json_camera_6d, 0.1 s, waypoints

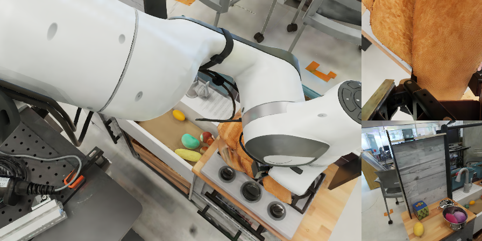R 225 128 648, -2 43 90, 99 -10 7, 66. Camera 766, 0 -44 -90
{"arm": {"position": [0.225, 0.128, 0.648], "rotation": [-0.119, -0.895, 0.429, 0.993, -0.100, 0.067], "gripper": 0.066}}

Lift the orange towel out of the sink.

{"arm": {"position": [0.231, 0.128, 0.655], "rotation": [-0.113, -0.892, 0.438, 0.994, -0.099, 0.054], "gripper": 0.088}}
